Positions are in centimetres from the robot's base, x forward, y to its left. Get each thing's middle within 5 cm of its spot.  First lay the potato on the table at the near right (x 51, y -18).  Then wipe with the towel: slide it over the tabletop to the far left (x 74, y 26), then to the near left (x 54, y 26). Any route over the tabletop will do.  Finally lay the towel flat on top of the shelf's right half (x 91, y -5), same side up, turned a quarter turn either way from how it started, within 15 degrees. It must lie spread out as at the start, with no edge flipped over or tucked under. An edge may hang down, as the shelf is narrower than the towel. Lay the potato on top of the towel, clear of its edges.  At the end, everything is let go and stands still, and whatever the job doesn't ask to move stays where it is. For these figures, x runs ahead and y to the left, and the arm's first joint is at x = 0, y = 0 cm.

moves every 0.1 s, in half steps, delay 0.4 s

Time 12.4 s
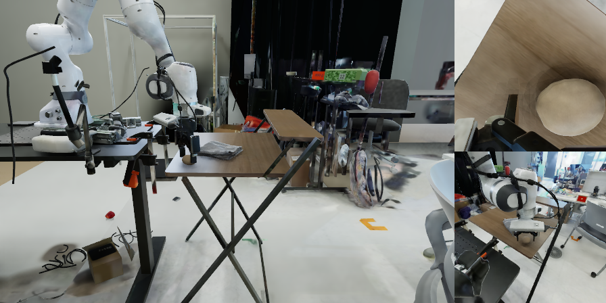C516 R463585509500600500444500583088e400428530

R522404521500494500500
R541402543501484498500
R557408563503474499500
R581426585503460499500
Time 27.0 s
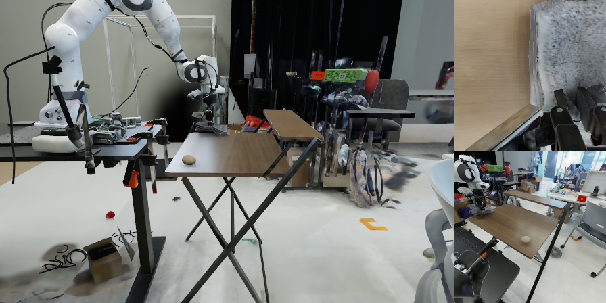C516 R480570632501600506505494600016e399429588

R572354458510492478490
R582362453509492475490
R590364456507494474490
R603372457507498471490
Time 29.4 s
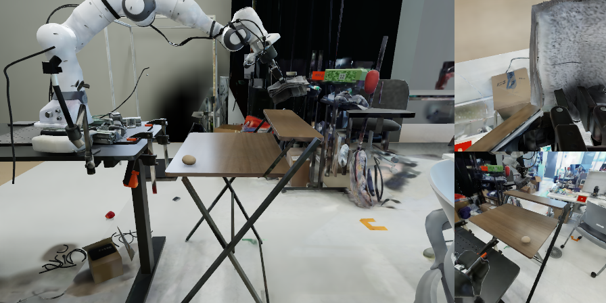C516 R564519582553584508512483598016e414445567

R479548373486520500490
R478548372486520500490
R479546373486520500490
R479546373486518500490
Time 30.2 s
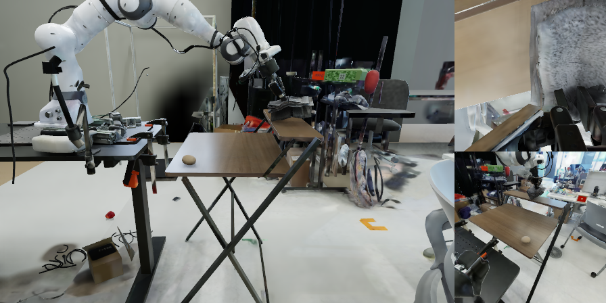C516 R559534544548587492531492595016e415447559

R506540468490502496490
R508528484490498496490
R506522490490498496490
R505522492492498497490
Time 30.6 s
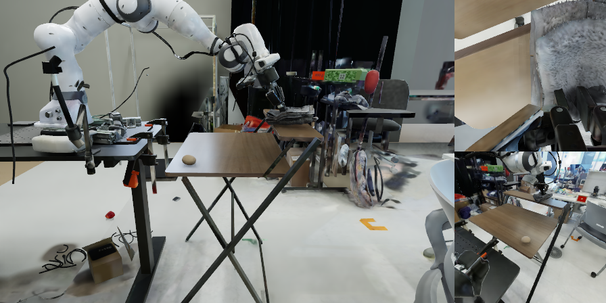C516 R555543527544588484540497592016e416451555

R505520496492498497490
R504518498492498497490
R506516499492498497490
R504516500494498498490
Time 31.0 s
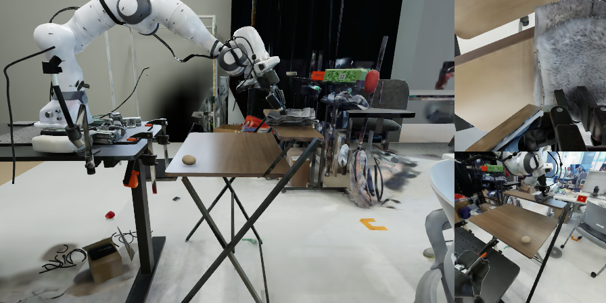C516 R556544525545588483540497591016e417452555

R502512504
R501510506
R500510504
R500510504
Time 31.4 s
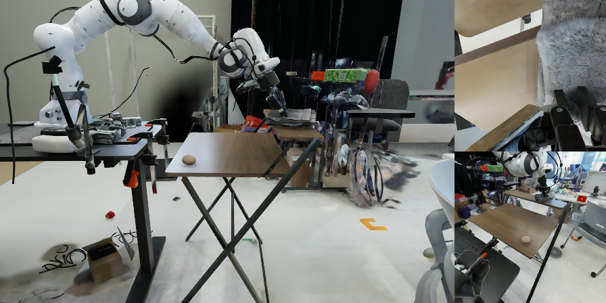C516 R556545524546587482540498592016e417453554

R498510506
R503508521489480502490
R508508536479460503490
R512508555471440505490
R514508568468428506490
R512508574466420509490
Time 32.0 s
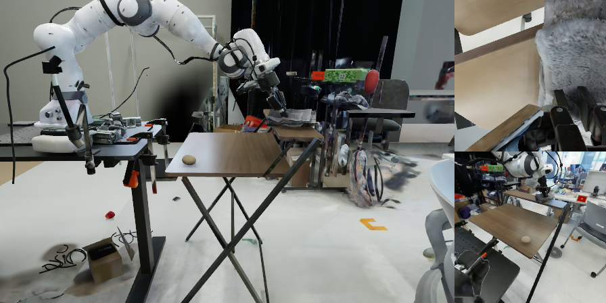C516 R556545524546587481539499592015e417454555

R511508576467418510490
R509508572465416511490
R508508569465416511490
R509510572465416511490
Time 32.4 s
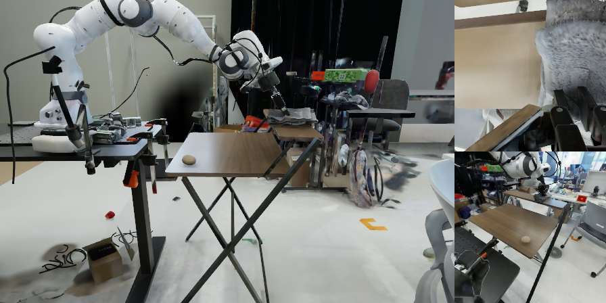C516 R559545532550585482509515598015e417454555

R508512574465416511490
R508514576466416512490
R507516578465416513490
R495518582467416519490
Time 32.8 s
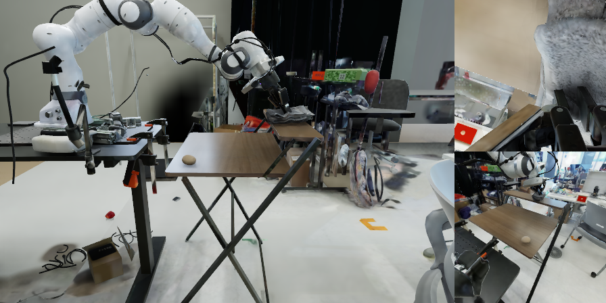C516 R562543541553584487470532590015e417455554

R484518587467416522490
R460518593472426529490
R440518594477434535490
R419518593483444541490
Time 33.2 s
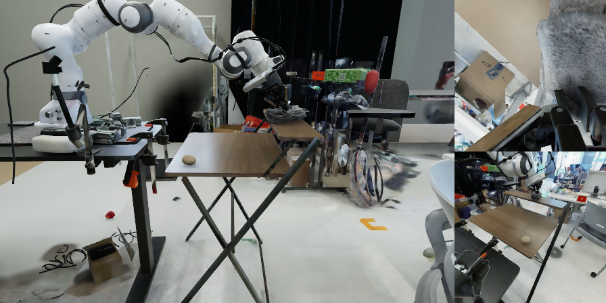C516 R564542551553584494437544564015e418456553

R403516592485450545490
R394516589487456546490
R390514586488460545490
R400512574490466538490
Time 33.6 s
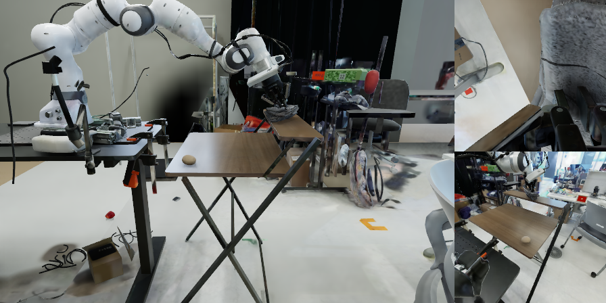C516 R560543562544590498416542534015e418455554

R414508561491470532490
R436502540493478522490
R454496523496484514490
R471490512496488507490
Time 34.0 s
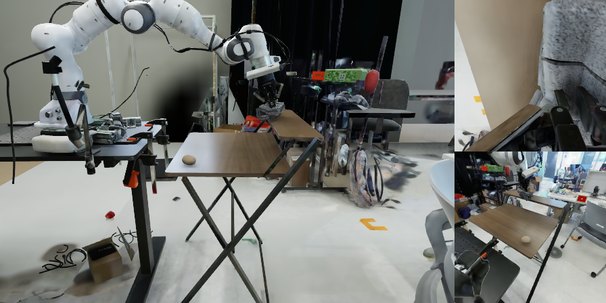C516 R549544573526597500405526517015e417453556

R476484508497490505490
R479482508497492505490
R481480507498492503490
R483480508498494503490
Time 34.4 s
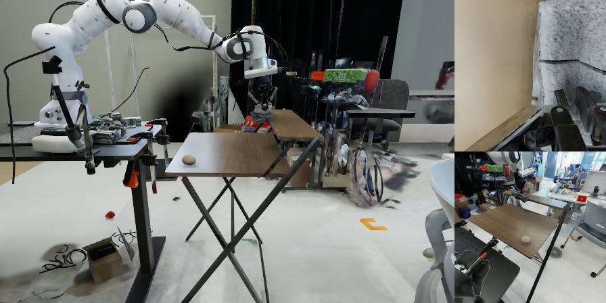C516 R543547577518598500402518510015e417452558

R487482506
R491486504
R497492501
hold
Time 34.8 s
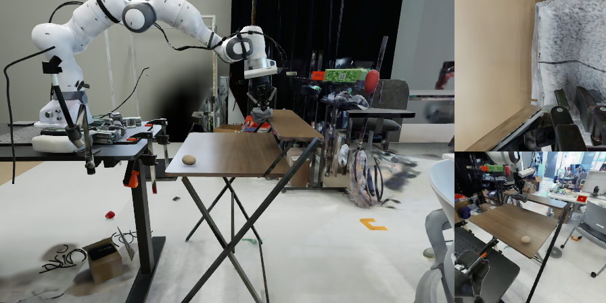C516 R542546578517599499402517508015e417451558

hold
R504504498
R504504498
R506502499
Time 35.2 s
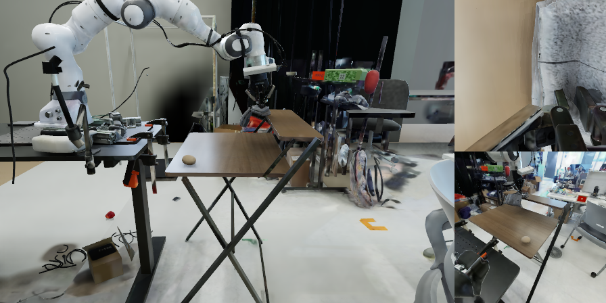C516 R540544578516599499402516506015e416448558

R506502499
R506502499
R506502499
R506502499
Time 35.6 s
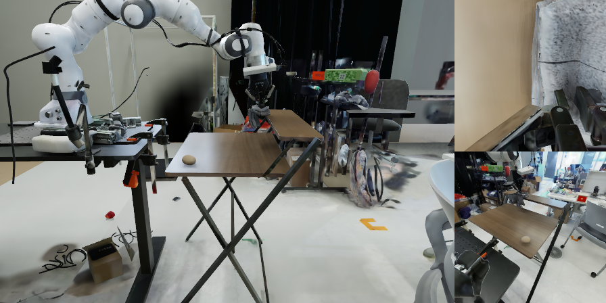C516 R540544578516599499401516506015e416448558

R506502499
R506502499
R504502500
R504502500
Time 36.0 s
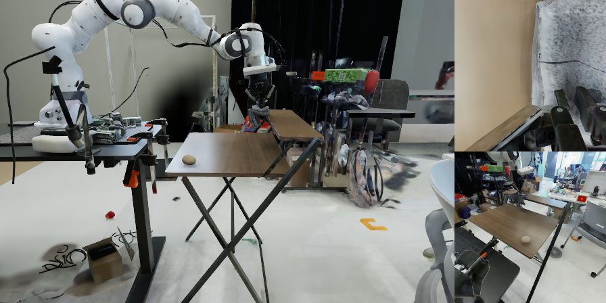C516 R540544578516599499401516506015e416448558

R504502500
R504502500
R504502500
R503500502
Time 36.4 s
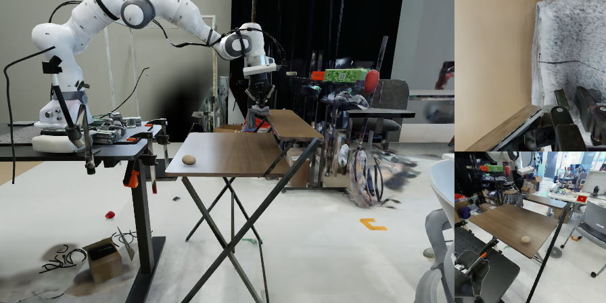C516 R540544578516599499402516506015e416448558

hold
hold
hold
hold
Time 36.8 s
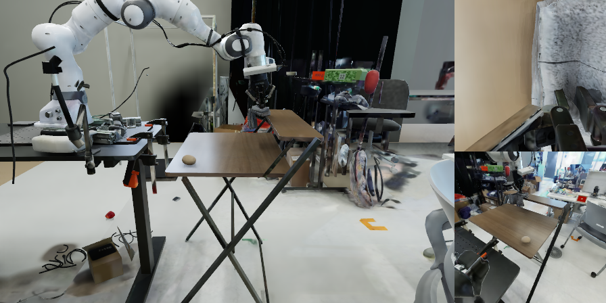C516 R541545578516599499402516507015e416449558

hold
hold
R522502500501500491490
R543504496499500483490
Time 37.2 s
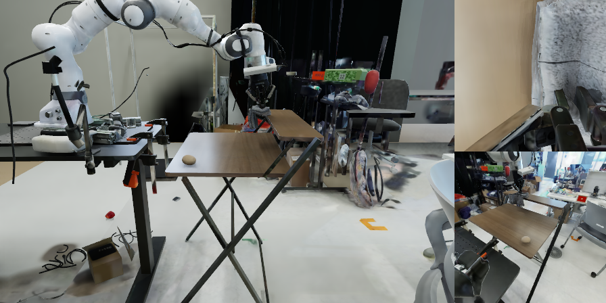C516 R541544578516599499402516507015e416449558

R564504493499500476490
R574508488498500470490
R581506485497502465490
R583502485498504463490
R583496482498506458490
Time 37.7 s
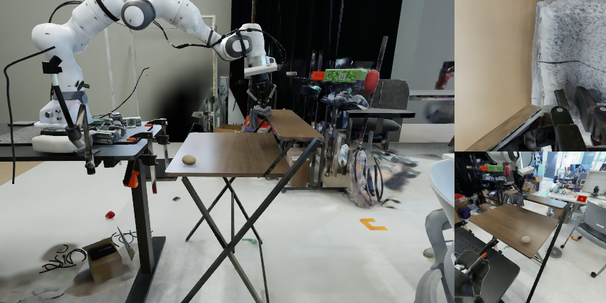C516 R544544578520598500402520507015e416450558

R583492482499508457490
R582488479501510453490
R581486478501510453490
R569488470510522459490
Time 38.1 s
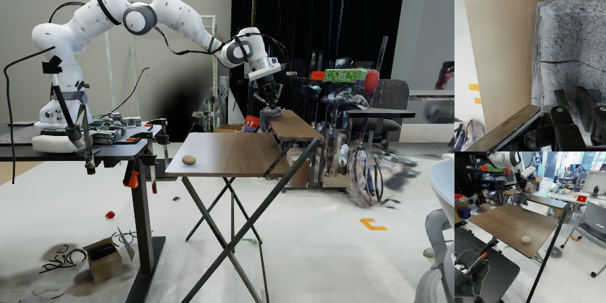C516 R554545577536593500407536507015e418455558

R559492464520534465490
R538496455531548477490
R520498451539556487490
R507498448545560496490
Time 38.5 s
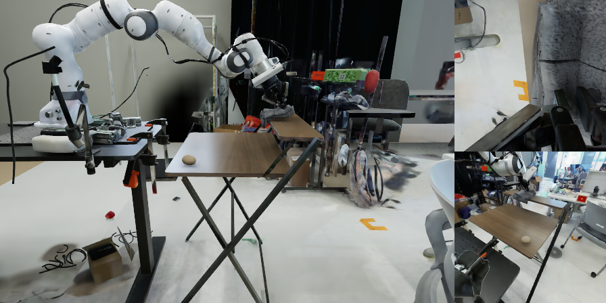C516 R566543574555583499417555511015e419460558

R500498448550562499490
R494500446551564502490
R491504444553564503490
R485506438552566505490
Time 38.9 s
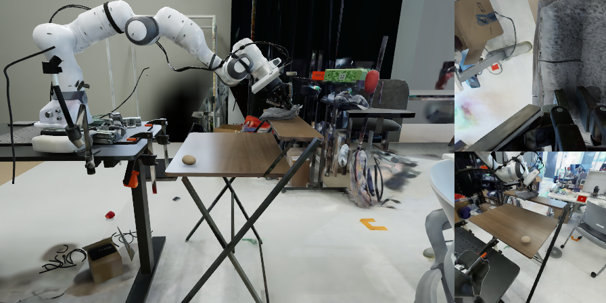C516 R571543567563577497430559540015e419465558

R482506436551568506490
R475506434547570509490
R470508436546570510490
R464506437543572511490
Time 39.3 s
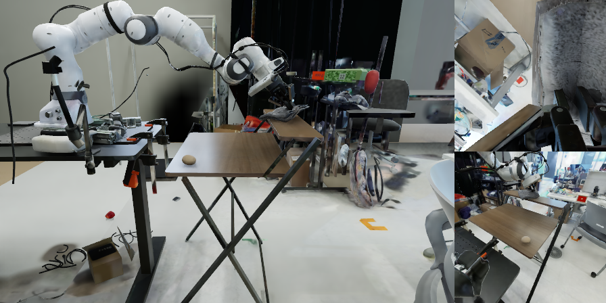C516 R571543561563578497448545572015e419465557

R459506438542574513490
R454508438539576513490
R450508437538576515490
R445508429535572515490
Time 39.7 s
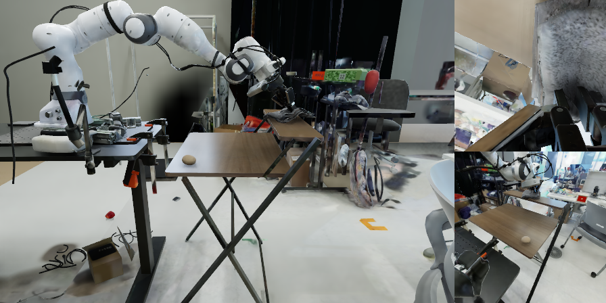C516 R570544553561579495471528592015e419465556

R441508422532570513490
R441508417523556512490
R440510419514544511490
R440510423507532512490
